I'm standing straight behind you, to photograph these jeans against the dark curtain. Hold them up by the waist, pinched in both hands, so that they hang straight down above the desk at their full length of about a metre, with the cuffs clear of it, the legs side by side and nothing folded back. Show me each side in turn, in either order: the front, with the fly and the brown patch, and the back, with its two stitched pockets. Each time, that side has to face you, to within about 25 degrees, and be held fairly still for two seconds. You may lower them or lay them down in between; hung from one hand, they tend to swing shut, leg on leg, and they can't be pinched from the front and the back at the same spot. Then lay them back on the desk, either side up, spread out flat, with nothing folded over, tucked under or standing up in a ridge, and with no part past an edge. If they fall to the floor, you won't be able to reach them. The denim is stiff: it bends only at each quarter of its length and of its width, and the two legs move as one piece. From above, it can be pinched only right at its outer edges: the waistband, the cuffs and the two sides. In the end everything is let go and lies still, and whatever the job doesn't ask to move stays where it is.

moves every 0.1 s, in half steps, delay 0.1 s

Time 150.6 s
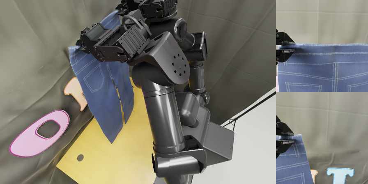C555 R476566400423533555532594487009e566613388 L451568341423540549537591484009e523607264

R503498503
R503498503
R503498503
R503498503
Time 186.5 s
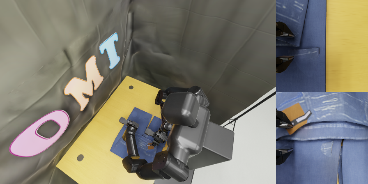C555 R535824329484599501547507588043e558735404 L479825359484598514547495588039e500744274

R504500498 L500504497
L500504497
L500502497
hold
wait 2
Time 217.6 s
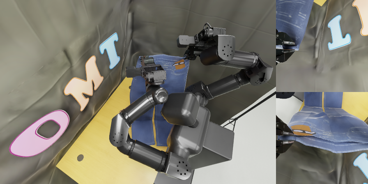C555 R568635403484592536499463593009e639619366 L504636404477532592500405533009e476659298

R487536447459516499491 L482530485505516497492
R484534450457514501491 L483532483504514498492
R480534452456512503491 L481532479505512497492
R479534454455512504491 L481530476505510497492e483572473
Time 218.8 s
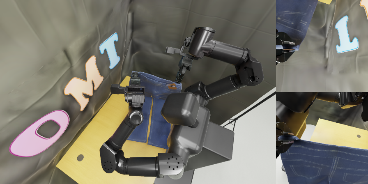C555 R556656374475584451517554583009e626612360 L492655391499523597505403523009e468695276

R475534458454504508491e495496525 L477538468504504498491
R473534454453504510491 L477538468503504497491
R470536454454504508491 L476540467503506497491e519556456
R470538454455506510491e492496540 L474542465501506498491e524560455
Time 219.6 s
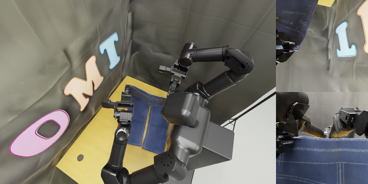C555 R543672355461536415509593535009e620610374 L481671377506518598506402518009e474714254

R447568427457510511491e427504622 L453584450493508499492e541542445
R444572427465510507491e405516639 L453588450493510499491
R445568428472508505491 L453584453493510499491
R452568436480508502491 L459580458492510501491
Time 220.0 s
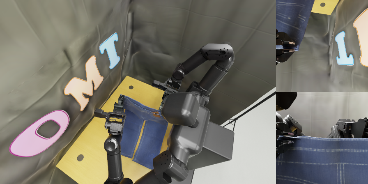C555 R531687341453511412502599512009e605612395 L471687367512522597508403521009e481719242

R457564443487508500491e385592641 L464574462492510501491e515510482
R464550452490506499491e420608634 L470560470493508499491e512514495
R471530463487506500491 L475544479496506499491
R482524475493504499491 L485528487
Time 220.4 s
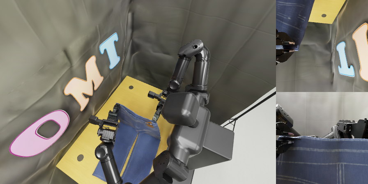C555 R521700330448505415501600505009e582627419 L463702359518527594511404526009e483720237

R491516480e474560544 L488520490497502500491
R499508489e497542534 L494512495
L496506499
L500506500
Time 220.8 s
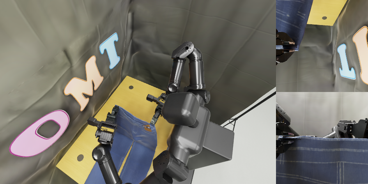C555 R520702327448503415501600503009e577635425 L462703358519528594512404526009e483720237

L500506500
L500506500
L500506500
L500504500
L498504499
L498504499
L500504500
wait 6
R504500514504500498491 L504504514
R508502528508502496491 L510504529
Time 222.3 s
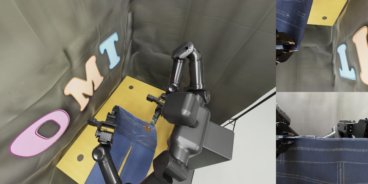C555 R520702328448503415501600503009e579635425 L462704358519528594512404526009e483720238

R516502553515502494491e613498514 L519504558
R523500572518502494491e647496508 L528498578500502500492
R525490586517504496491 L534486594504504501491
R527498593524504494491 L533488598504504501491e493524596
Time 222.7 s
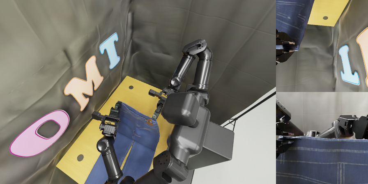C555 R525704342447517417509598515009e600631423 L467707373520531593512405529009e482724250

R527506596526504493491e591458435 L533492601e499520598
R530510595528502492491e573472444 L535492602506504499491
R530516592528502492491 L534498599503504500492
R530522592529504490491 L534502599
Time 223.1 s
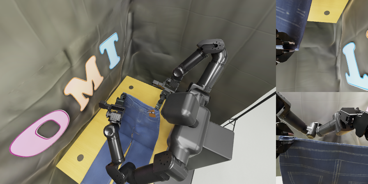C555 R531706359448534422516594531009e614624413 L474710391522531593513405529009e482727266

R531526591529504487491 L536506598503504500491
R532528589529502487491 L537508596503504500491
R530528582526502488491e511490478 L533506588502504501491
R528526573523502488491e509494486 L531504581
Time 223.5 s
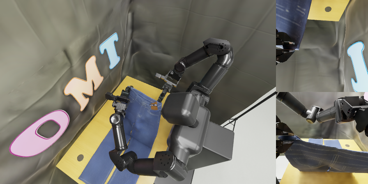C555 R537713377450554432525584549009e618619404 L481716410523534591515406531009e483727281

R519518549516502493491 L524494559
R513510532512500495491 L518488541504502498491e491474526
R506504515507500498491 L509480520e485476511
R502500504 L502476507
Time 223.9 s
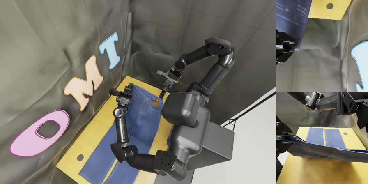C555 R541717387453565440531576557009e618618402 L485720421524535591515406532009e484724289

L500476503
L502476504
L502476504
L502476504
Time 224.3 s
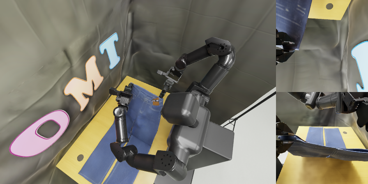C555 R541717387452565440531576557009e618618402 L485720421524535591515406532009e483723290

L503480503
L503484503
L503486503
L503488503
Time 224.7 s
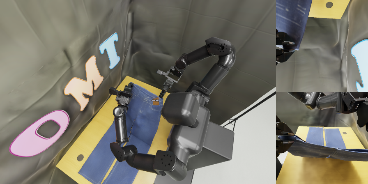C555 R541716387452564440530576557009e618618401 L485718421524533591515406531009e483723290

L502492501
L502494501
hold
hold
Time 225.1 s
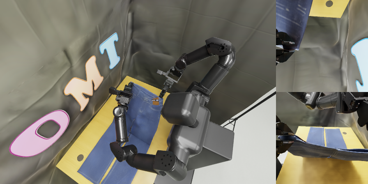C555 R541716387452564440530576557009e618618401 L485717421524533591515406530009e483723290

hold
hold
hold
hold
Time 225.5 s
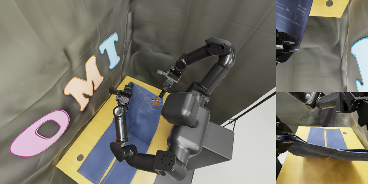C555 R541716387452564440530576557009e618618401 L485717421524533591515406530009e483723290

hold
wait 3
R505504504 L497500495499500502536
R508508509503498497491 L495498491499500502536
R510516522505500497491 L485506480497500503528
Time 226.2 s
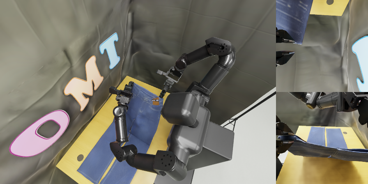C555 R542717388453565440530575558009e618618402 L486714421525531592515405528026e482722289

R513522532508500496491 L479518469493498502509e481490466
R515536536512502495491 L478518455489496504500e477490452
R515548538514502493491 L482520443487496510500
R521574544519500490491 L484520419483494512500
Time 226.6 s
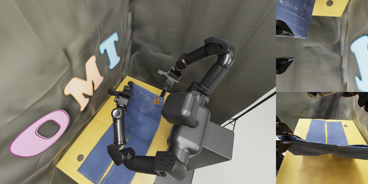C555 R545723394456571446533569564009e617619404 L484712415525533591516406529044e479721283

R526598550524500486491 L484520398478492513500
R527606549522502487491 L486516389477492515500
R528606547522502487491 L486518389477492515500
R530606551522502487491 L481520388478492513500
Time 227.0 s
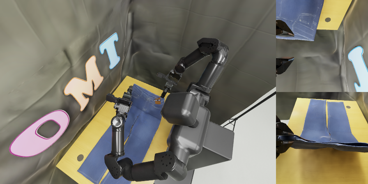C555 R550743405463584460539553575009e613624413 L482713395518546587523412542044e477721268

R529604553522500487491e489560563 L480522387478492513500e508500413
R534600559522500487491e493564559 L477526387480492515500e513498412
R536594564520502488491 L479528388481494513500
R544586576522502487491 L476532386478494513500
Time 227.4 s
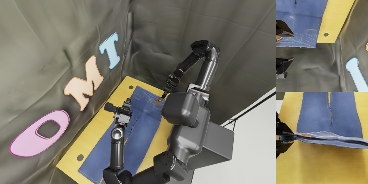C555 R556764417471593476543535583009e610635425 L480714372510557581529420553044e478719250

R547580581522502487491 L477534387480492515500
R547580584522502487491 L478536393480492515500
R547584581522500487491 L480538400480494512500
R542590574520500488491 L479536410483494512500e534468424
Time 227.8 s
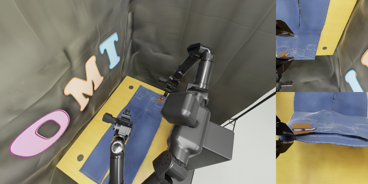C555 R566783436481598494546514588009e609649433 L477718349501568574535431563044e483711229

R540596567519502490491 L481536417484494510500e535466430
R536602556516502490491 L484534429485494508500
R533604551515502489491 L484532435486496507500
R525592536509500492491 L487528447488496505500
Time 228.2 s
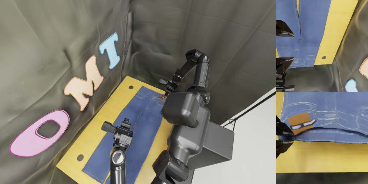C555 R572800448487599507546500589009e612665438 L476722337496572570537437568044e488704218

R519580524507502495491 L485524459489496504500
R514572517e582626467 L489520470492496504500
R513568513501502498491e589640447 L489520473492496504500
R498554512 L489518475493498502500
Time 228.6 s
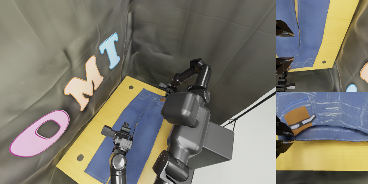C555 R577817453491599511545494589009e623688435 L475724331493574567538440570044e491697211

R493540512502504504491 L488516480493498502500
R494526510 L488516483493496502500
R499518504 L489516485494496501500
R500508503 L489514488494496501500
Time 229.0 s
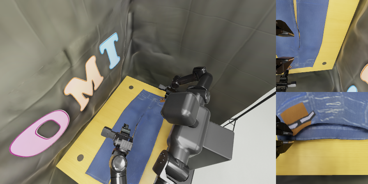C555 R576825454490599512546494589009e629703429 L475724329493574566539441571044e493694209

R500504503 L489514488494496501500
L491512489
L491512489
L492510494
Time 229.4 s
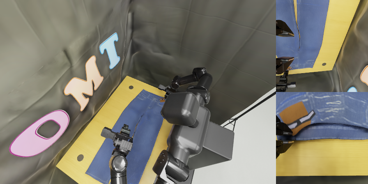C555 R576825454490599512546494589009e629704429 L474725328492575566538441572044e493693209

L495506496
L497504497
hold
hold
